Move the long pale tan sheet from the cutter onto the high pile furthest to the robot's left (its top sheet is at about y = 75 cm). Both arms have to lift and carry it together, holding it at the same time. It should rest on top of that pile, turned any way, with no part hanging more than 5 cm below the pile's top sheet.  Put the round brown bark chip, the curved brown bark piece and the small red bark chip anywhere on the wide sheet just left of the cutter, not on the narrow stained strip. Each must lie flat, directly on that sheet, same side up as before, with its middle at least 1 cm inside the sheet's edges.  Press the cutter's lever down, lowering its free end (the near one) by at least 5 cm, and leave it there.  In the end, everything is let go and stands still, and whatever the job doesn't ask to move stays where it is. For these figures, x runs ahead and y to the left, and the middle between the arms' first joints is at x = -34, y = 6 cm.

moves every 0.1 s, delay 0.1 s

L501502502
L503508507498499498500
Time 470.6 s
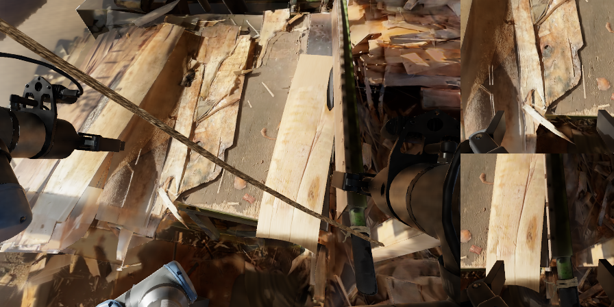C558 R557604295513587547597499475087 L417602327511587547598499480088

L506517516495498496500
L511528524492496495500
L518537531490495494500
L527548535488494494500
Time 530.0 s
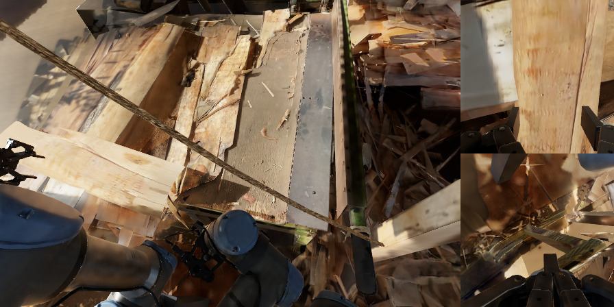C558 R465673283463592511426463556000 L328642337513594533532465588062

R501500497 L500497500
R501500498 L500497501499500501500
R501500497 L500497500
R502500497499499500500 L499497500
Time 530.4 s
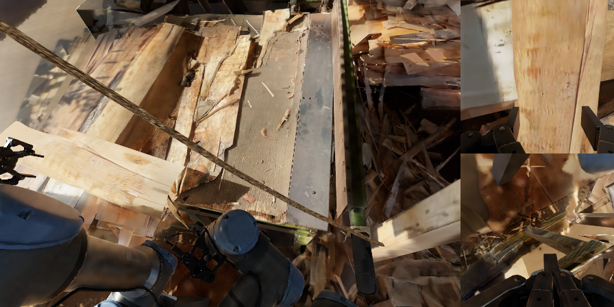C558 R465673282463592510425464556000 L328641337512594531532466589062

R502500497 L499497500
R501500498 L499496500
R501499498499499500500 L500497500499499500500
R501499498 L500497500
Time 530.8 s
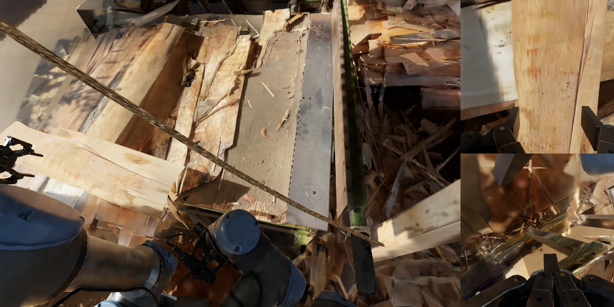C558 R466673281463592509425464555000 L328640337512594531532467589062

R501499498 L500498501
hold
hold
hold
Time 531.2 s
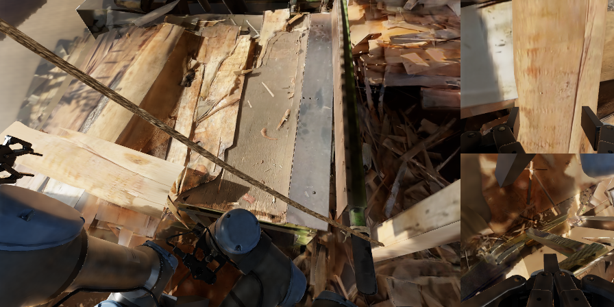C558 R466672281463592509424464555000 L328640337512595530531467589062

hold
R502500500500500499500
R507499501501499497500
R515496503502499495500
R523492504503498493500
R532489504503498491500
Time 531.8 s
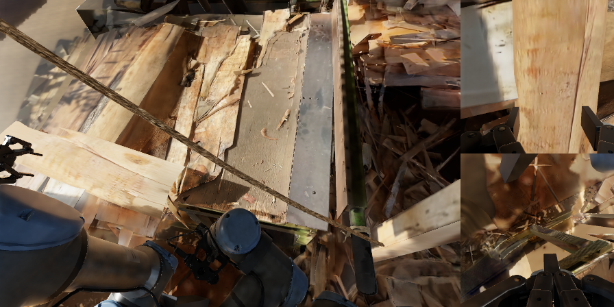C558 R469672281467594509422467554000 L328640337512595530531467589062

R539487503503497488500
R547484502503496486500
R554481499503495484500
R560479495503495483500
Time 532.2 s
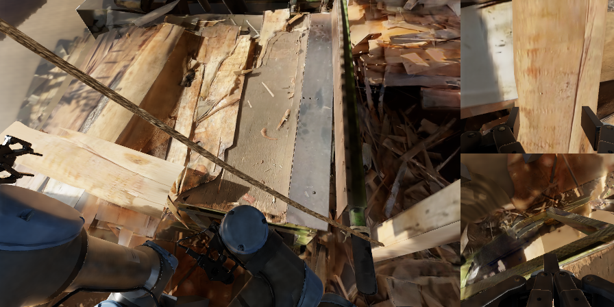C558 R487666282484598512415480548000 L328640337512595530531467589062

R565476491503494482500
R568474487502493481500
R571472482500492481500
R572471478499492481500
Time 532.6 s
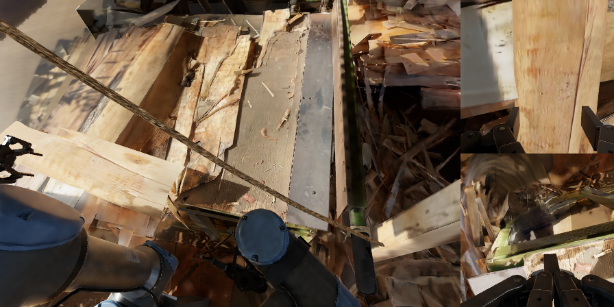C558 R508659279503599514409497542000 L328640337512595530531467589062

R573470474498492482500
R570470472498492482500
R566472470497492483500
R561474470497492485500
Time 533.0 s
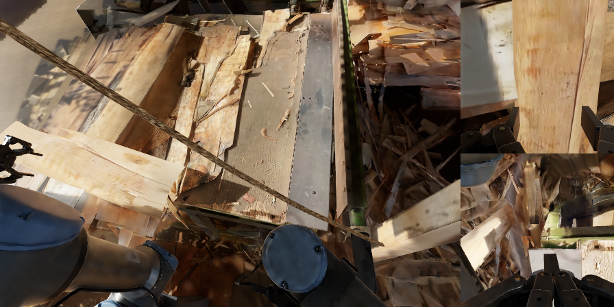C558 R534648270525596513407519532000 L328640337512595530531467589062

R555477471496493487500
R547479473497494488500
R538483477497495490500
R528487483498496493500
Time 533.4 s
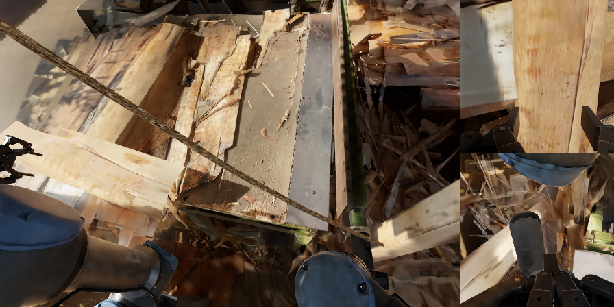C558 R555639259541590512410538522000 L328640337512595530531467589062

R517492489498498496500
R508496495
R502499499
hold
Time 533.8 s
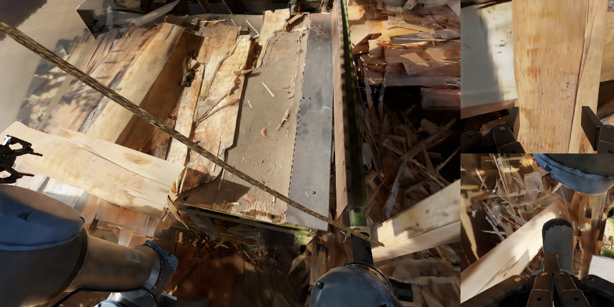C558 R559637256544589511411541520000 L328640337512595530531467589062

hold
hold
R500506500
R500512500
R500510500
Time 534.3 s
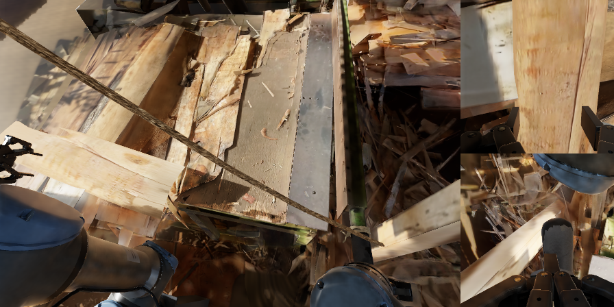C558 R559639256544589511411541520000 L328640337512595530531467589062

R500509500
R500510500
R500511500
R500509501
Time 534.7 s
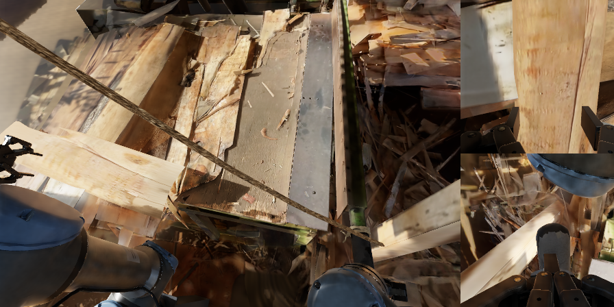C558 R559643256544589511411541520000 L328640337512595530531467589062

R500507501
R500507500
R500508499
R500510500
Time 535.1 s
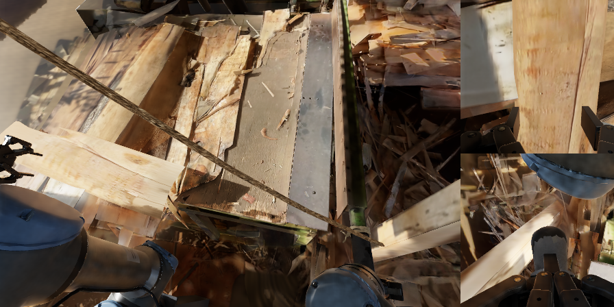C558 R559645256544589511411541520000 L328640337512595530531467589062

R500513500
R500515499
R500511498
R500511498
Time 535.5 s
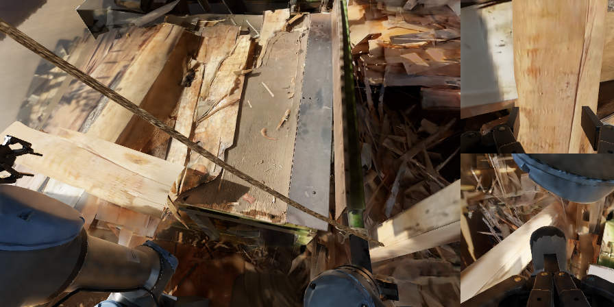C558 R559650256544589512411541520000 L328640337512595530531467589062

R500513498
R500513498
R500513499
R499514499
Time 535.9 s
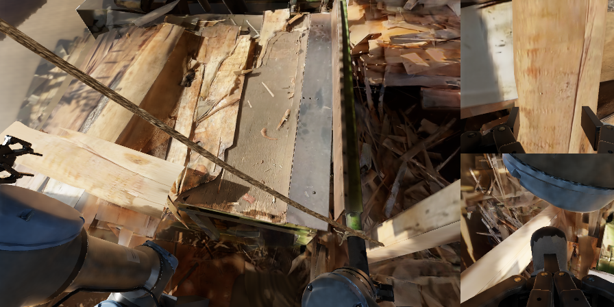C558 R559654255544589512411541520000 L328640337512595530531467589062

R499514499
R499513498
R500514498
R500512498
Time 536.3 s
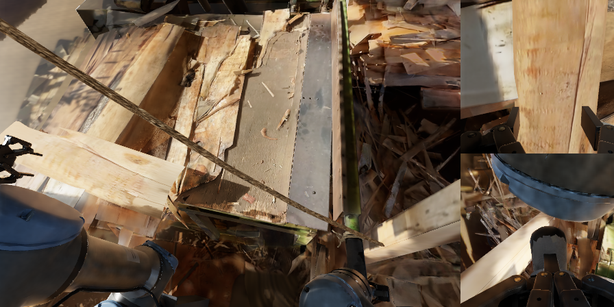C558 R559658255544589512411541520000 L328640337512595530531467589062

R500511499
R500510499
R500511499
R500507499
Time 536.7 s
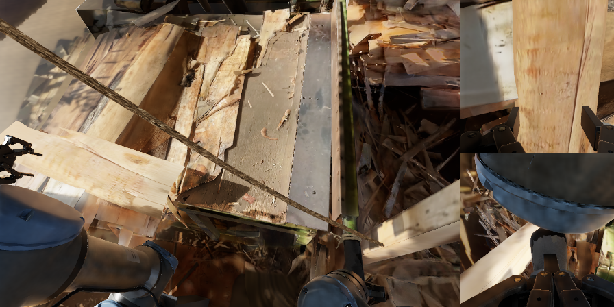C558 R559662255544589512411541520000 L328640337512595530531467589062

R500498499
R500491500
R500485500
R499484500
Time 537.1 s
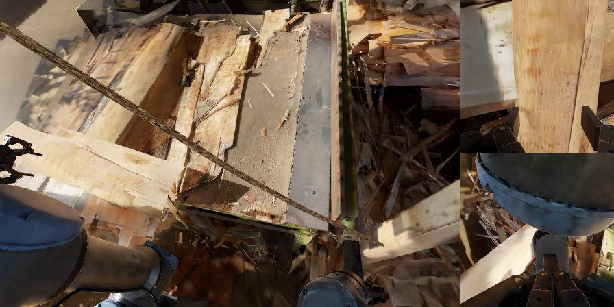C558 R559661255544589512411541520000 L328640337512595530531467589062

R500484500
R499484500
R500484500
R500483500
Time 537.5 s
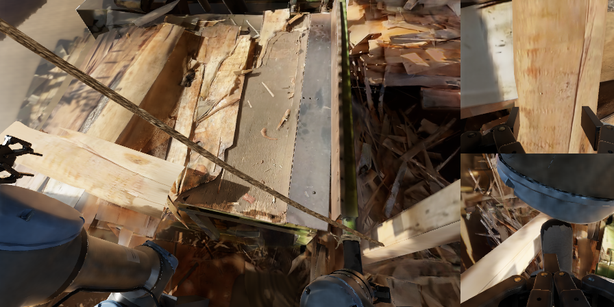C558 R559655255544589512411541520000 L328640337512595530531467589062

R500489500
R500495500
hold
hold
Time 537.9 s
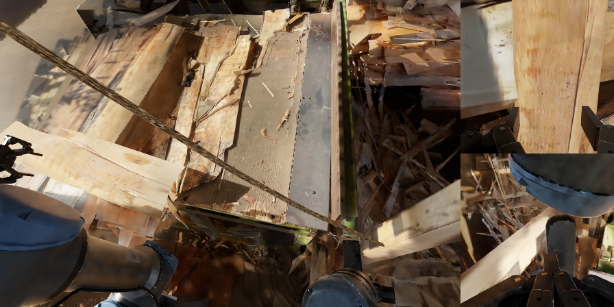C558 R559653255544589511411541520000 L328640337512595530531468589062

hold
L502500503499501500500
L506502513499502500500
L514505529498504500500
L524509545497505499500
L536512560495507499500
L549516572494508499500
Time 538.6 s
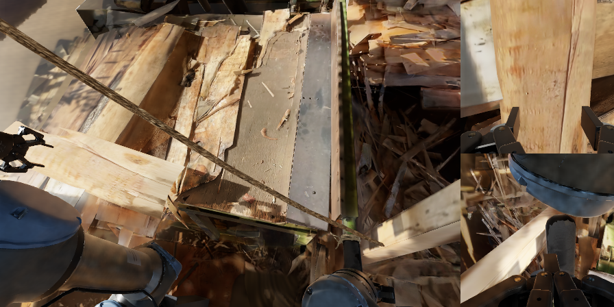C558 R559653255544589511411541520000 L334642349514595527536470588062

L564521582493510500500
L580526587493511501500
L598532589493512502500
L617537587493512503500
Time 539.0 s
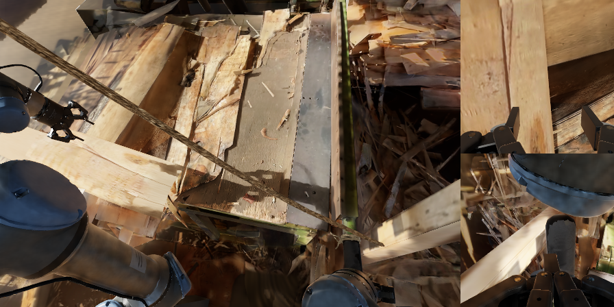C558 R559652255544589511411541520000 L358650379517597516547478585062

L580525554495507502500
L590528549495507503500
L611535548496509504500
L601531542497508503500
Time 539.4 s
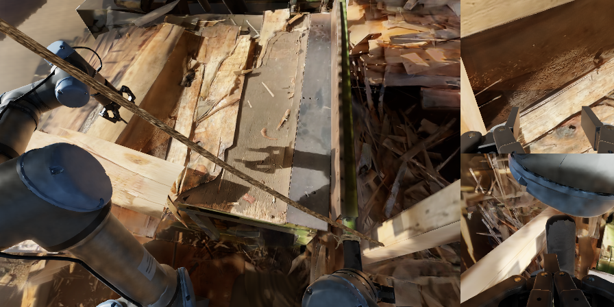C558 R559652255544589511411541520000 L399663405514599506558486580062

L605533531497508503500
L622538524497508504500
L611534521497508504500
L608535508498507504500
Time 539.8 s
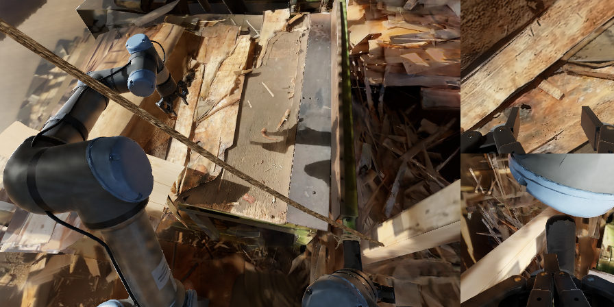C558 R559652255544589511411541520000 L436674415511599502566491575062

L618539499499508504500
L607535498499507504500
L596533490500506504500
L597533483500506504500
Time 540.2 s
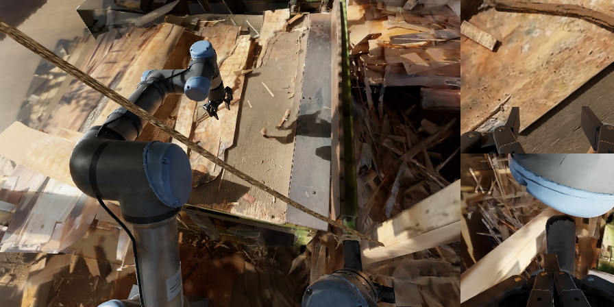C558 R559652255544589511411541520000 L474686416506600500572496569062

L625544473500508504500
L600536472500506504500
L573527476500505503500
L544517484500503502500
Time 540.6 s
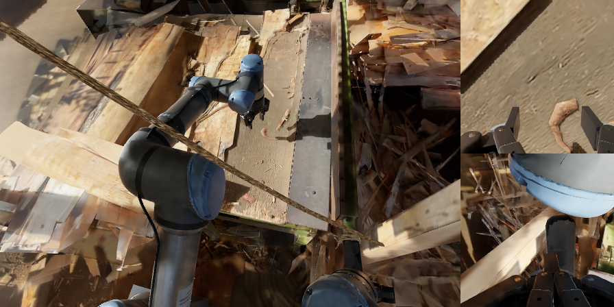C558 R559652255544589511411541520000 L510699408501600499578500563062

L519508492
L505503498
hold
hold
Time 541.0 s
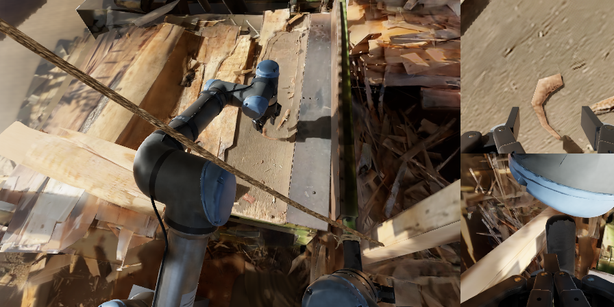C558 R559652255544589511411541520000 L518702405500600499579501561062

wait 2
L498504501
L498507502
L497510503
L497510503
L497508502
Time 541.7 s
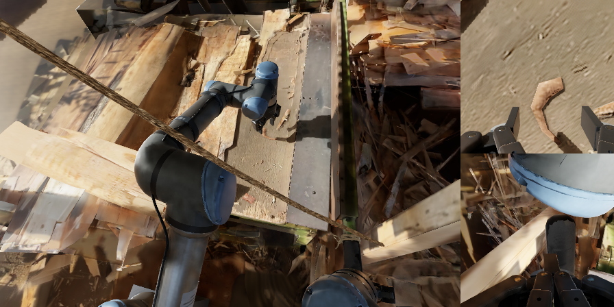C558 R559652255544589511411541520000 L518704406500600499579501561062

L498507502
L498506502
L498507502
L498505502
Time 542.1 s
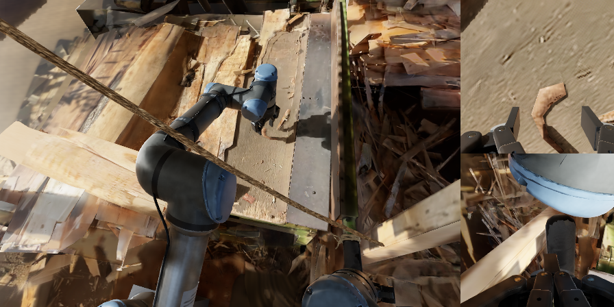C558 R559652255544589511411541520000 L517707406500600499579501561062

L499505502
L499505501
L499505501
L499503502
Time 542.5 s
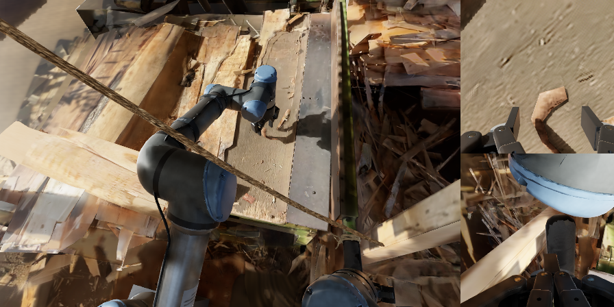C558 R559652255544589511411541520000 L517709407500600499579501561062

L498504502
L499503501
L499502501
L500502500
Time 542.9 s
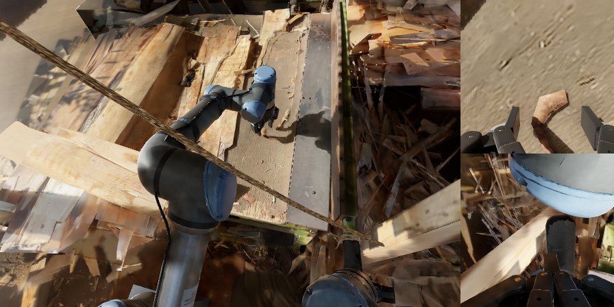C558 R559652255544589511411541520000 L517710407500600499579501561062

L500503500
L499504500
L499504500
L499504500
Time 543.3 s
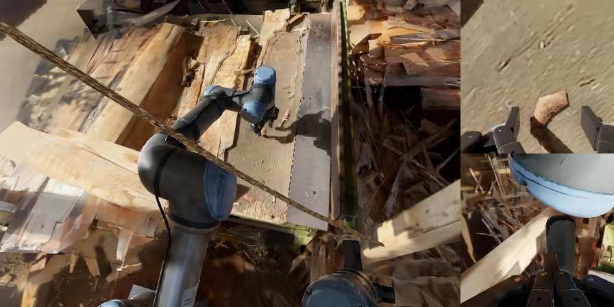C558 R559652255544589511411541520000 L517710407500600499579501561062

L500504500
L500504500
L500503500
L500503500
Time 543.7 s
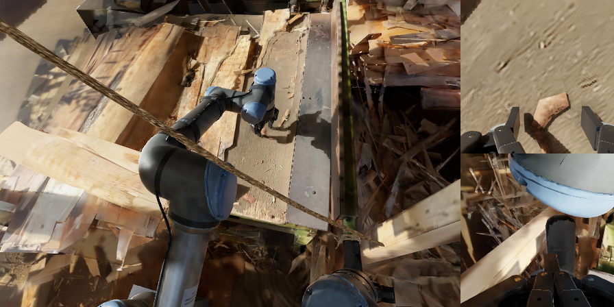C558 R559652255544589511411541520000 L517712407500600499579501561062

L499502500
hold
hold
hold
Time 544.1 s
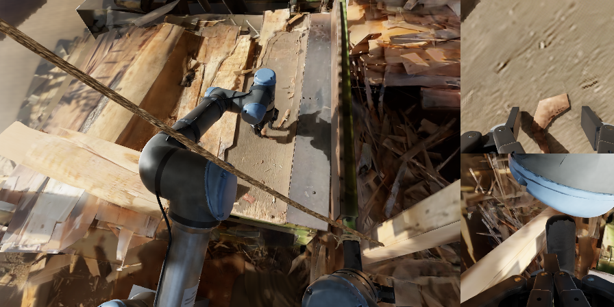C558 R559652255544589511411541520000 L516712407500600499579501561062

hold
L500500500500500500460
L500500500500500500460
L500500500500500500460
L500500500500500500460
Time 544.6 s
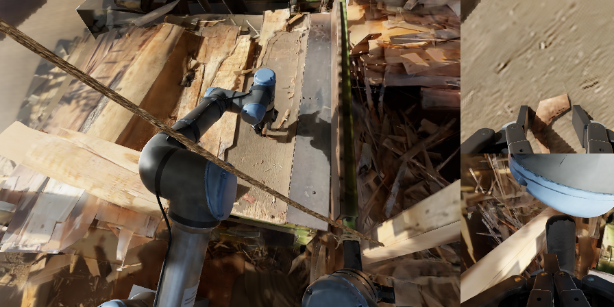C558 R559652255544589511411541520000 L516712407500600499579501561041

L500501499500500500464
L500500499500500500464
L500500499500500500464
hold
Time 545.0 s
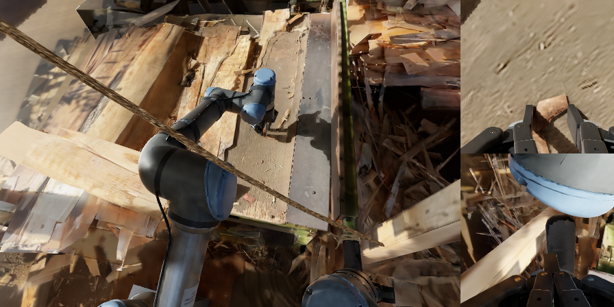C558 R559652255544589511411541520000 L516712407500600500579500561036

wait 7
L500494499
L500488499
L500482499
L501479501
L501480501
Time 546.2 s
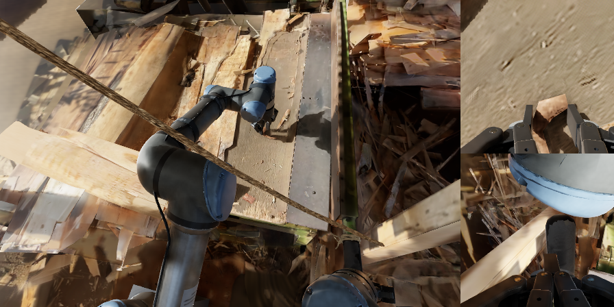C558 R559652255544589511411541520000 L516709407500600499579501561036

L501480501
L501484501
L501490501
L501495501
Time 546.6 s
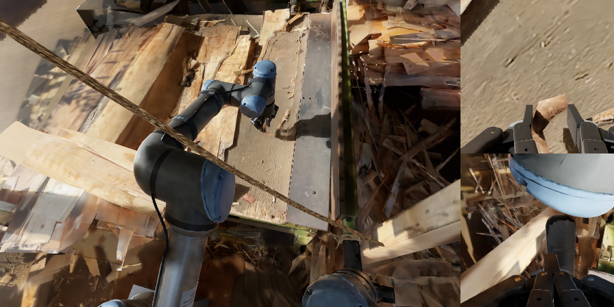C558 R559652255544589511411541520000 L516704407500600499579501561036

L500496500
L500496500
L500497500
hold
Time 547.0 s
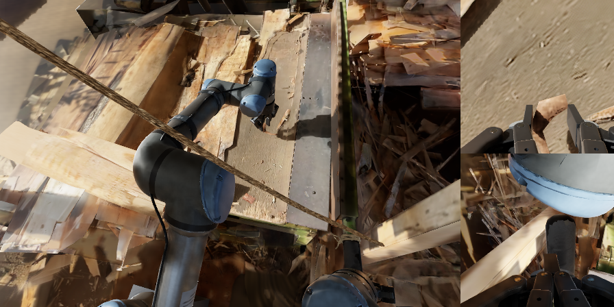C558 R559652255544589511411541520000 L516703407500600499579500561036

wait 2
L492500501
L469499502
L437498503
L409498499
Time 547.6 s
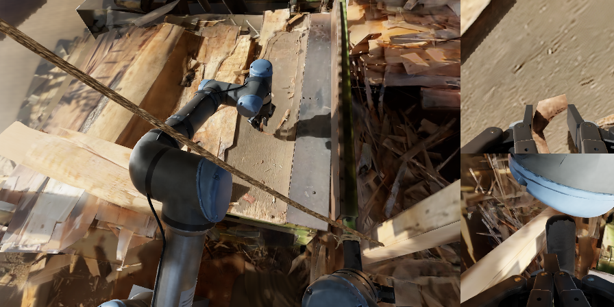C558 R559652255544589511411541520000 L510703407500600499579500561036

L392499491
L386500479
L391501470
L405502465
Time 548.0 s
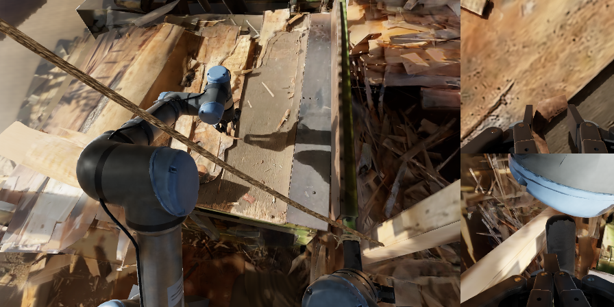C558 R559652255544589511411541520000 L472702402500600499579500561036

L426502467
L454502476
L479501488
L495501497
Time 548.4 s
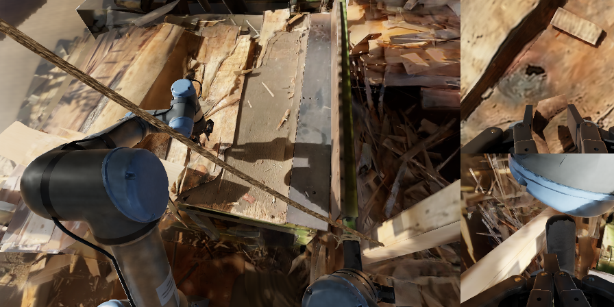C558 R559652255544589511411541520000 L448703391500600500579500561036

hold
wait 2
L500506500
L500511500
L500514500
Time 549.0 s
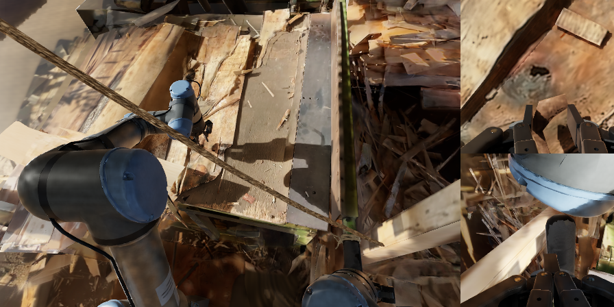C558 R559652255544589511411541520000 L447703391500600500579500561036

L500513499
L500510499
L500508499
L500506499
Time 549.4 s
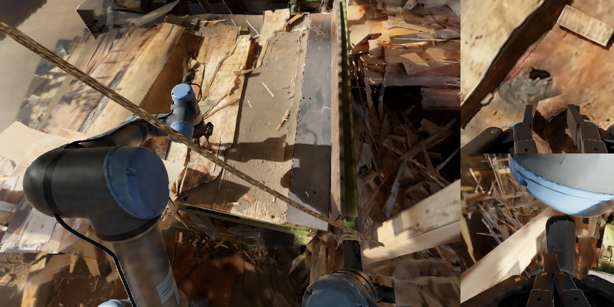C558 R559652255544589511411541520000 L447707391500600500579500561036

L500505499
L500504499500500500516
L500503499500500500516
L500503499499500500516
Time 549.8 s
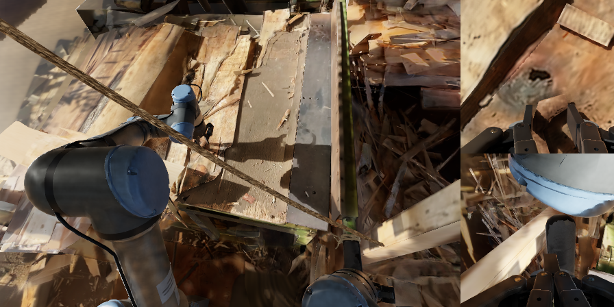C558 R559652255544589511411541520000 L447708391500600500579500561040

L500502500499500500512
hold
hold
hold
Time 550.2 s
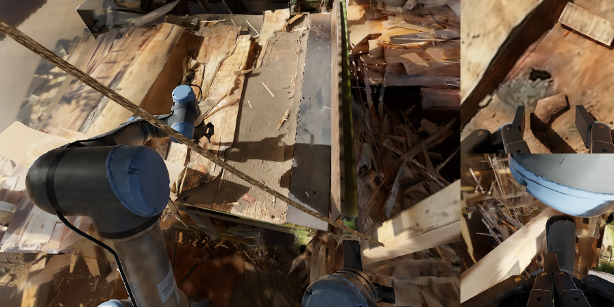C558 R559652255544589511411541520000 L447708391500600499579500561052

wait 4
L500494500
L500488500
L500482500
L500486501
L500486501
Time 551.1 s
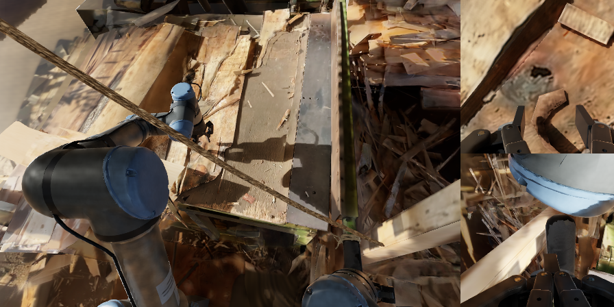C558 R559652255544589511411541520000 L447704391500600499579501561052

L500485502
L500480502
L500482501
L501488501
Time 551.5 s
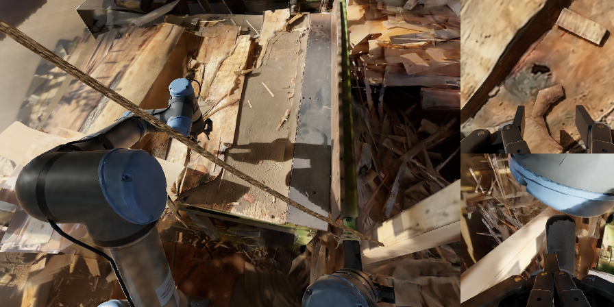C558 R559652255544589511411541520000 L447700391500600499579501561052

L501494501
L501497502
L500498501
L500498501
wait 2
L506499496
L521500484500497500500
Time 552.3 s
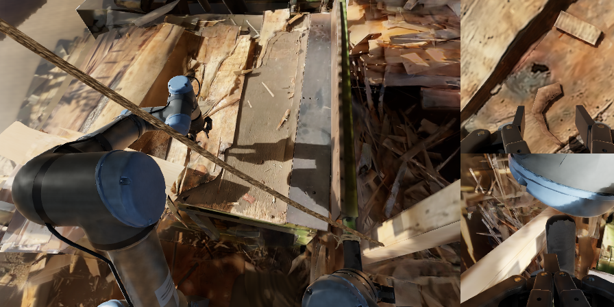C558 R559652255544589511411541520000 L447698391500600499579501561052

L542501467500495500500
L561502449500492500500
L571503433501490500500
L574504420500489500500
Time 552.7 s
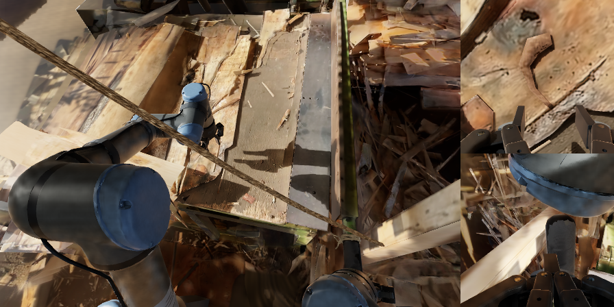C558 R559652255544589511411541520000 L463699378500600499575501566052

L570505412500488500500
L562506409500489500500
L551506412500489500500
L539506421500491500500
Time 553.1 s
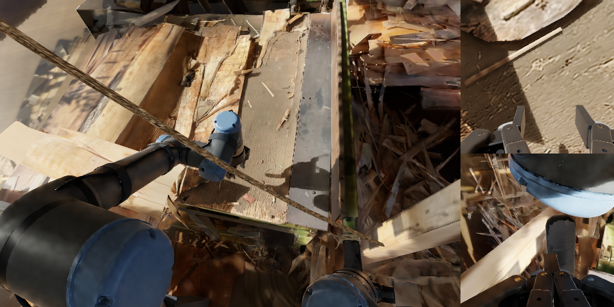C558 R559652255544589511411541520000 L491701343500600500563500578052

L527504438500492500500
L515503460500495500500
L506501482
L501501495
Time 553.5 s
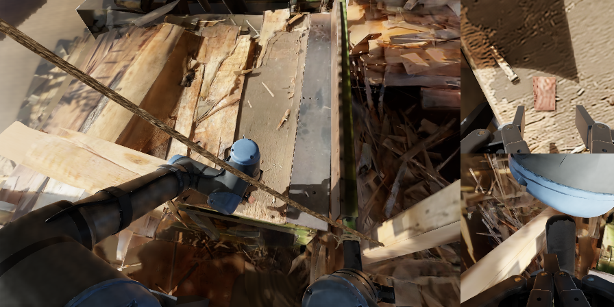C558 R559652255544589511411541520000 L498702327500600499557501582052

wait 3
L500504501
L499507501
L498510501
L497510501
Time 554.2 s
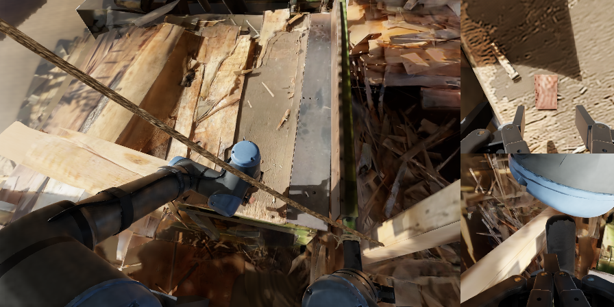C558 R559652255544589511411541520000 L498703327500600500557500582052

L498508501
L498507501
L498507500
L498508500
